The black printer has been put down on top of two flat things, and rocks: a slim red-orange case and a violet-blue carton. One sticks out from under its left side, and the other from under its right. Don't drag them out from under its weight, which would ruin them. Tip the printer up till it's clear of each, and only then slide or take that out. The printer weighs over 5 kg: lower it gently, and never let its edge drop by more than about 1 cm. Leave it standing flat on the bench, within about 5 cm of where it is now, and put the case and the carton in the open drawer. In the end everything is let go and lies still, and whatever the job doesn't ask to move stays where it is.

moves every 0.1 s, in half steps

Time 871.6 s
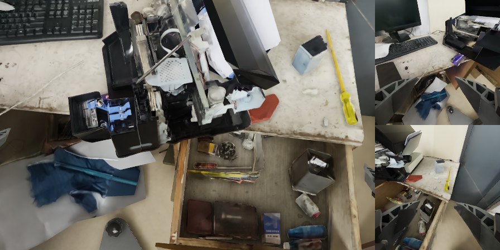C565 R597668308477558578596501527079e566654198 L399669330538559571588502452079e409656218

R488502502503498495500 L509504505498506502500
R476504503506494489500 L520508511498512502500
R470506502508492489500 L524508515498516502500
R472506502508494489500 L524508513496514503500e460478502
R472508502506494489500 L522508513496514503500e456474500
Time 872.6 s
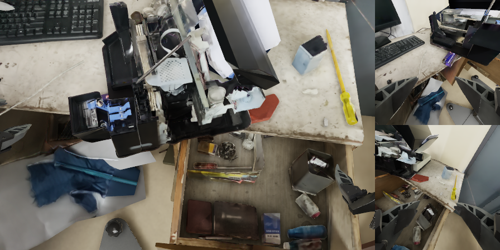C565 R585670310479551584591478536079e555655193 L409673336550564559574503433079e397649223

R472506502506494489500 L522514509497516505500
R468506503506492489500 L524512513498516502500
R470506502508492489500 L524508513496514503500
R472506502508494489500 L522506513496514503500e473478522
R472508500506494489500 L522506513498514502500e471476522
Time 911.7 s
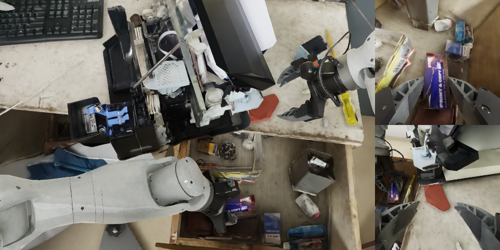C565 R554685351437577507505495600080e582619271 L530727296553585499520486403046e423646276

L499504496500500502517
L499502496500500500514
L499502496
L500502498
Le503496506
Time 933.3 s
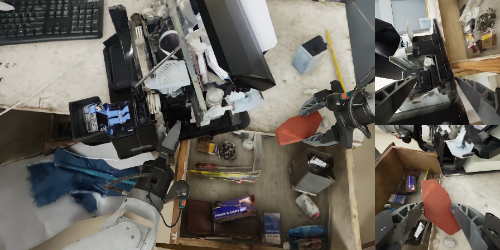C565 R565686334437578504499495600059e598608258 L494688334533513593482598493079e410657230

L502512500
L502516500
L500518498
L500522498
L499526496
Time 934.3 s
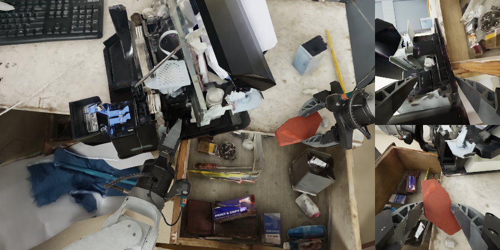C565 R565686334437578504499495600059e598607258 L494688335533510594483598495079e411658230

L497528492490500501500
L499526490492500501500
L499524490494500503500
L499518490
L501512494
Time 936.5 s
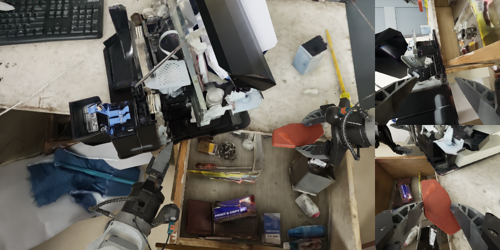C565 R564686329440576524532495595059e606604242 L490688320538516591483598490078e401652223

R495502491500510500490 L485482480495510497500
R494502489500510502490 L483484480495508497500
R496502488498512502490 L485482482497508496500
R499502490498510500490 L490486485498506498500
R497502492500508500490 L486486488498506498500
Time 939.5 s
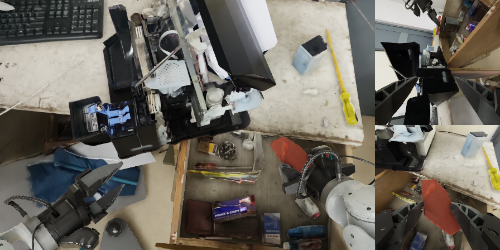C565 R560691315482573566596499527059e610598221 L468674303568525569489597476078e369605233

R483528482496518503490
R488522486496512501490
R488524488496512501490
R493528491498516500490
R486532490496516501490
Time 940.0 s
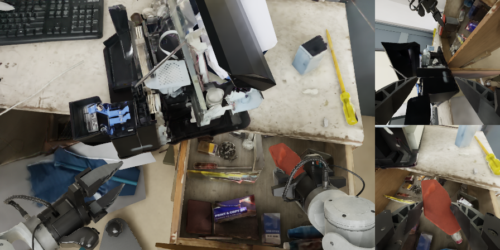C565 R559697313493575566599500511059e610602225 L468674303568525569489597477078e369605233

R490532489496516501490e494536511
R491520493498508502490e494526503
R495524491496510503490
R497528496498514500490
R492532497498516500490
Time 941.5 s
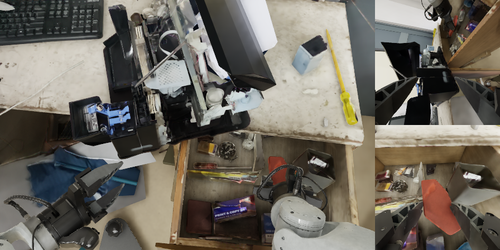C565 R558716311516579560597499477059e603621236 L468674303568525569489597477078e369605233

R496532499494504499490
R497530496494504499490
R498528498496502499490e488526500
R495522497e489522495
R497522496498502498490
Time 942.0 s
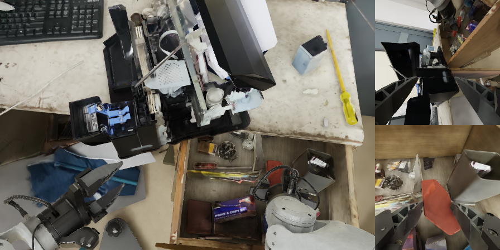C565 R558723311518581556596496474059e600626237 L468674303568525569489597477078e369605233

R498520498498502498490
R496518501
R498518500498502500490
R496518499
R496516499498500500490
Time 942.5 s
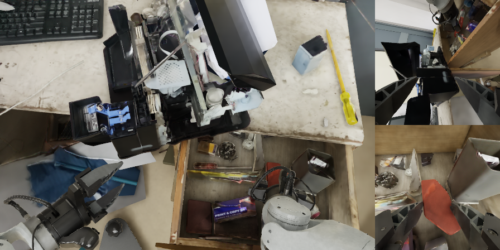C565 R558727311520581555596495472059e598628238 L468674303568525569489597477078e369605233

R496514499
R496514499498500500490
R495510497
R495510497
R495512497
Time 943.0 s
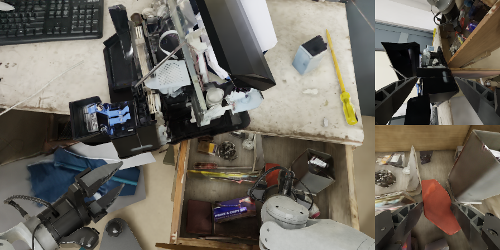C565 R558729311521582554596495472059e597629239 L468674303568525569489597477078e369605233

R495512497
R496512499
R496512499
R496512499
R496512499
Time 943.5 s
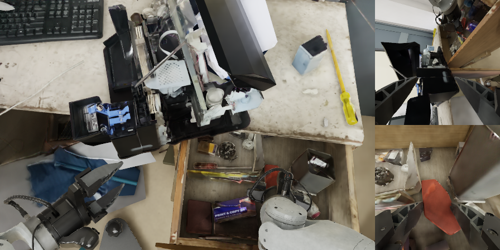C565 R558732311521582554596495471059e596631239 L468674303568525569489597477078e369605233

R496512499
R495512497
R495508497498500500514
R496504499498500500512
R496502499500498500509
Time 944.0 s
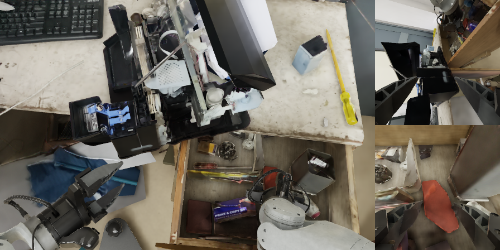C565 R558733310521582553596495471068e596631239 L468674303568525569489597477078e369605233

hold
hold
hold
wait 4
R500488500
R500476500
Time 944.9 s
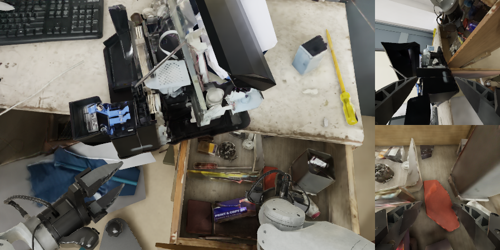C565 R557732310520582554596495473069e596631239 L468674303568525569489597477078e369605233

R502468502
R503466506
R501470506
R503470506
R503468504
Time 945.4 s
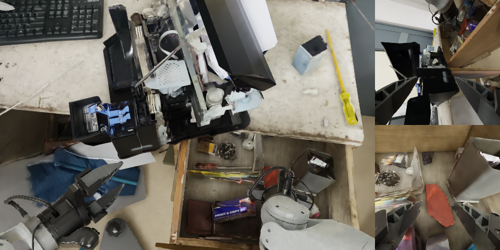C565 R557726310520582554596495473069e598628238 L468674303568525569489597477078e369605233

R505466503
R503466504
R505466505
R503466506
R505464503
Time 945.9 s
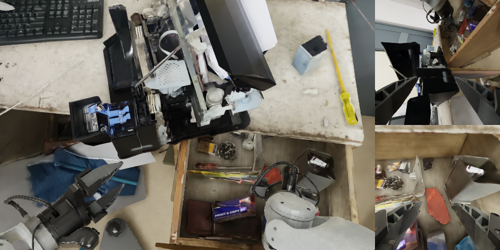C565 R558718310520582553596495473069e601624237 L468674303568525569489597477078e369605233

R503466504
R507468503502502500510e508492487
R507468503500502500510e508492485
R508470499500502500505
R508468499
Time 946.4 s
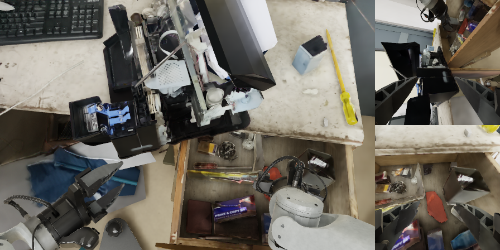C565 R559710310520582554596495472077e603621234 L468674303568525569489597477078e369605233

R508470499
R508468501
R508466503
R508466503
R508466503
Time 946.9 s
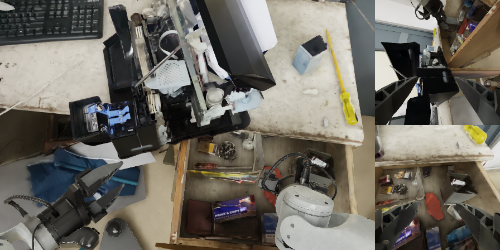C565 R560703309520582553596495472077e605617232 L468674303568525569489597477078e369605233

R508466503
R510466503
R510466501
R510466501
R510468501
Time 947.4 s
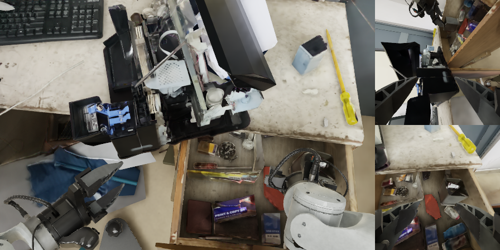C565 R562696309520582553596495472077e607612230 L468674303568525569489597477078e369605233

R510466503
R508470503
R508470503
R510468501
R510466501
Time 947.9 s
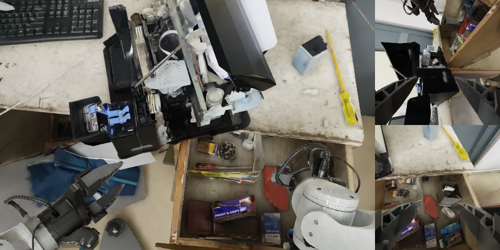C565 R564689308520582553596495472077e608608228 L468674303568525569489597477078e369605233

R510468501
R507480503
R503490504
R500494502
R500496502
R502496502
R502496502
hold
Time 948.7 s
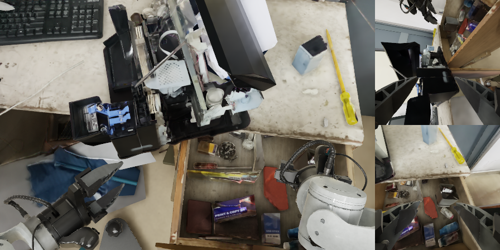C565 R565686308520582554596495471078e609606227 L468674303568525569489597477078e369605233

hold
hold
hold
hold
hold
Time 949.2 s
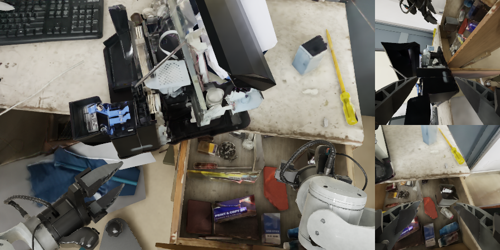C565 R565686308520582554596495471078e609606227 L468674303568525569489597477078e369605233

hold
hold
hold
hold
hold
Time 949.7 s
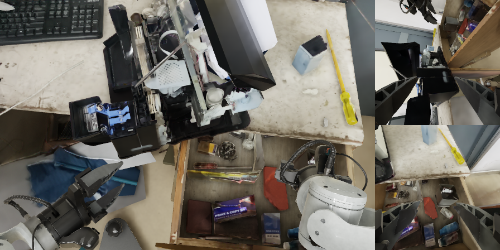C565 R565686308520582554596495471078e609606227 L468674303568525569489597477078e369605233

hold
hold
hold
hold
hold
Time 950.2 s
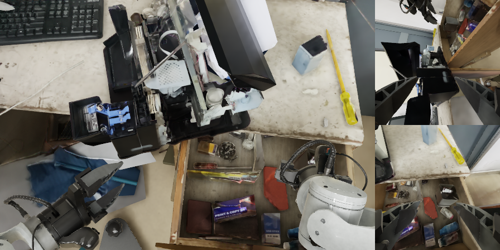C565 R565686308520582554596495471078e609606227 L468674303568525569489597477078e369605233

done
